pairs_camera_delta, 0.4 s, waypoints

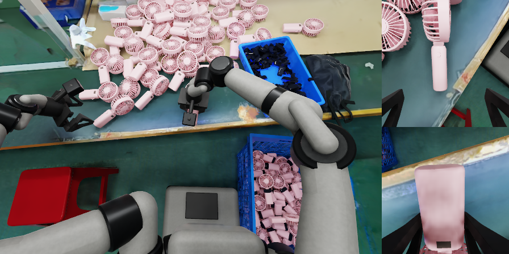R 9 -66 681, -2 41 91, -98 -17 6, 44. L -375 -50 615, 36 9 93, 61 73 -31, 89. Camera 678, -2 -38 -93

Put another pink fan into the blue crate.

R: position x=+40 y=+24 z=-21 rotation rx=+5.2 ry=-0.2 rz=+15.7 grip=-44 | L: position x=+0 y=+0 z=+0 rotation rx=+0.0 ry=-0.1 rz=-0.1 grip=+1
